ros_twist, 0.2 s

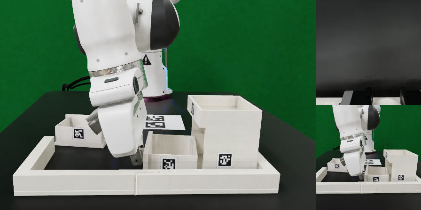R 566 -48 27, 2 24 -97, -99 15 2, 19. Camera 1107 -76 242, -97 11 -23, 10 99 3

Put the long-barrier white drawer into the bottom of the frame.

twist: {linear: {x: -0.014, y: 0.000, z: -0.001}, angular: {x: 0.00, y: 0.00, z: 0.00}}
gripper: {position: 0.017}
